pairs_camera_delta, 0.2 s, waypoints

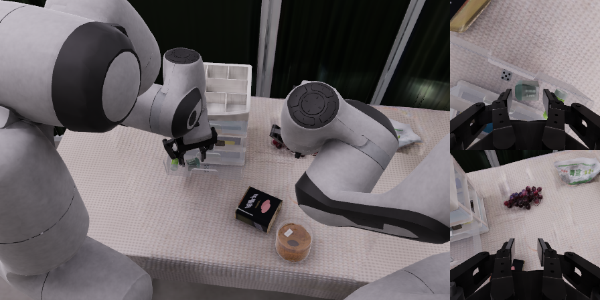R 167 -9 860, 14 16 98, 94 29 -18, 32. L -86 21 1021, -1 63 78, -95 25 -21, 44. Camera 910, 0 -63 -78

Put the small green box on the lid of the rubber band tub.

R: position x=+24 y=-14 z=-14 rotation rx=-3.7 ry=+0.5 rz=+2.7 grip=+1 | L: position x=+1 y=+3 z=+3 rotation rx=+0.0 ry=+0.1 rz=+0.0 grip=-40
